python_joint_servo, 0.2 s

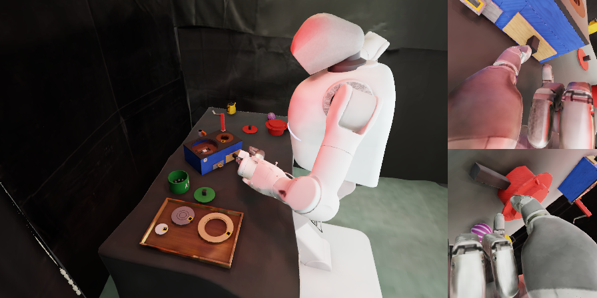R joints 74 -123 -47 127 -72 -46 -3, 174 -402 71, 44 38 -81, -52 85 11, 23, tips -44 -78 197, -41 -109 196, -24 -78 95, -3 -79 90, 15 -86 80. L joints 24 -44 33 98 97 -37 -15, 372 18 55, 81 -56 -18, -57 -82 0, 28, tips -47 76 195, -46 113 195, -26 77 97, -6 78 92, 12 85 81. Camera 159 968 784, 24 -78 -58, -95 -30 0
right.servo_j([1.290, -2.140, -0.814, 2.213, -1.264, -0.801, -0.055])
right.gripper.move(0.023)
right.move_thumb(-0.044, -0.078, 0.197)
right.move_index(-0.041, -0.109, 0.196)
right.move_middle(-0.024, -0.078, 0.095)
right.move_ring(-0.003, -0.079, 0.090)
right.move_little(0.015, -0.086, 0.080)
left.servo_j([0.420, -0.763, 0.583, 1.715, 1.693, -0.652, -0.268])
left.gripper.move(0.028)
left.move_thumb(-0.047, 0.076, 0.195)
left.move_index(-0.046, 0.113, 0.195)
left.move_middle(-0.026, 0.077, 0.097)
left.move_ring(-0.006, 0.078, 0.092)
left.move_little(0.012, 0.085, 0.081)

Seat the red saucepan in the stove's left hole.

right.servo_j([1.285, -2.143, -0.819, 2.218, -1.264, -0.808, -0.067])
right.gripper.move(0.026)
right.move_thumb(-0.044, -0.079, 0.197)
right.move_index(-0.041, -0.108, 0.196)
left.gripper.move(0.030)
left.move_thumb(-0.047, 0.077, 0.195)
left.move_ring(-0.006, 0.079, 0.092)
